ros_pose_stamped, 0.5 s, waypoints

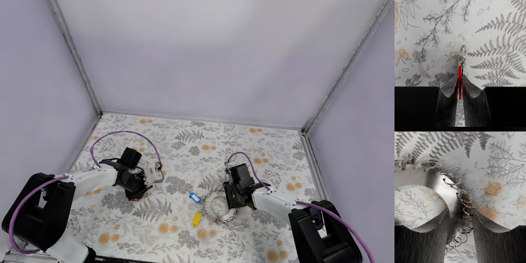R 292 -176 17, 43 14 -89, 31 -95 0, 33. L 274 207 21, 18 -36 -92, -88 -47 2, 5. Camera -87 -32 847, 67 4 -74, 9 -100 3
right_pose: {position: {x: 0.2922, y: -0.1760, z: 0.0172}, orientation: {x: -0.960, y: -0.155, z: -0.232, w: 0.036}}
right_gripper: {position: 0.0328}
left_pose: {position: {x: 0.2742, y: 0.2069, z: 0.0214}, orientation: {x: 0.841, y: -0.500, z: 0.171, w: 0.112}}
left_gripper: {position: 0.0053}

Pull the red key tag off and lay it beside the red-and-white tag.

right_pose: {position: {x: 0.2912, y: -0.1732, z: 0.0152}, orientation: {x: -0.961, y: -0.153, z: -0.228, w: 0.043}}
right_gripper: {position: 0.0000}
left_pose: {position: {x: 0.2806, y: 0.2129, z: 0.0451}, orientation: {x: 0.833, y: -0.513, z: 0.187, w: 0.092}}
left_gripper: {position: 0.0000}
